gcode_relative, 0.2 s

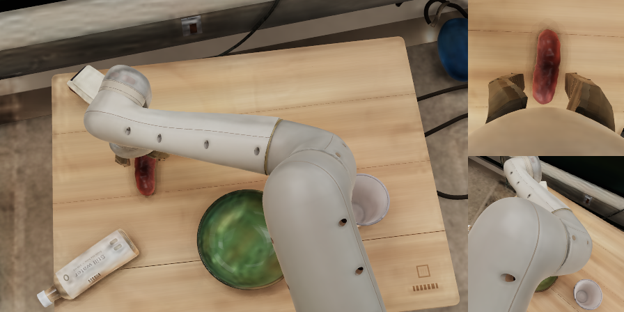R 640 184 70, 0 0 -100, -3 100 0, 79. Camera 154 54 1334, 34 -4 -94, -12 -99 0

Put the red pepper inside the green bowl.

G91 G1 X0.3 Y-0.5 Z-10.6 A0.0 B0.0 C0.0 S79.8
